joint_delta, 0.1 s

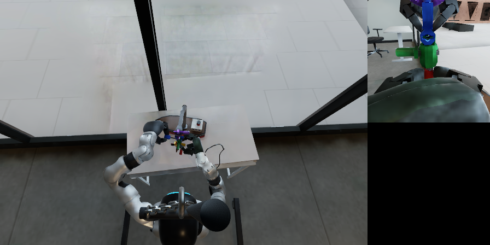R joints -33 -17 9 -34 34 73 -27, 319 -5 227, 21 97 -6, 98 -21 0, 12, tips -28 77 130, -23 91 128, -57 44 58. L joints -97 63 -67 -12 -33 60 -17, 329 62 287, -16 -52 -84, 97 -26 -2, 16, tips 21 67 120, 22 87 124, 50 34 46. Camera 26 -8 1100, 42 -2 -91, -2 -100 1

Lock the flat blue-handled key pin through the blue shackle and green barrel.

R500500500500500500500488i500500500 L497500499499500499496484i500501500
